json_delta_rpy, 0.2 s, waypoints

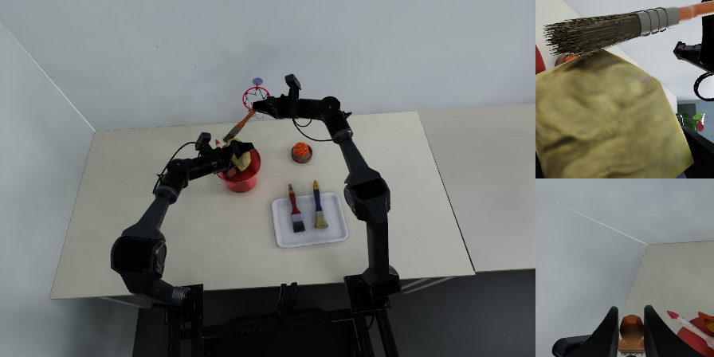R 522 23 342, 34 91 -24, 36 -36 -86, 17. L 402 80 264, 50 -76 -41, -2 -49 87, 85. Camera -118 12 1071, 47 -1 -88, -5 -100 -2

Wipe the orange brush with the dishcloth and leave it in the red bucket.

{"right": {"position": {"x": 0.4, "y": -0.8, "z": 0.2}, "rotation": {"roll": -0.1, "pitch": -0.1, "yaw": 0.1}, "grip": 0.04}, "left": {"position": {"x": -21.3, "y": 7.5, "z": -5.3}, "rotation": {"roll": -0.1, "pitch": 0.0, "yaw": 0.9}, "grip": 0.70}}
